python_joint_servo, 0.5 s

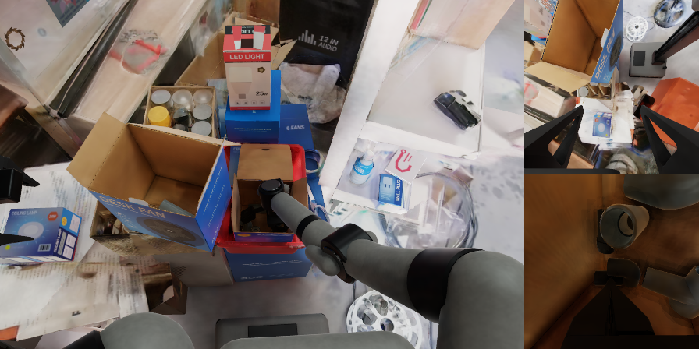R joints -15 -16 -25 -40 -85 29 -90, 369 -28 55, -47 -14 -87, 88 -4 -47, 0. L joints -65 115 -68 -104 30 -29 -71, 273 420 522, 18 -41 -89, -98 -6 -17, 89. Camera 44 49 1023, 48 -3 -87, -5 -100 0
right.servo_j([-0.256, -0.283, -0.437, -0.696, -1.485, 0.500, -1.566])
right.gripper.move(0.000)
left.servo_j([-1.136, 2.016, -1.179, -1.815, 0.520, -0.510, -1.232])
left.gripper.move(0.089)

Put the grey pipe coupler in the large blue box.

right.servo_j([-0.258, -0.202, -0.569, -0.811, -1.392, 0.563, -1.621])
left.servo_j([-1.152, 2.018, -1.165, -1.859, 0.500, -0.466, -1.236])
left.gripper.move(0.054)
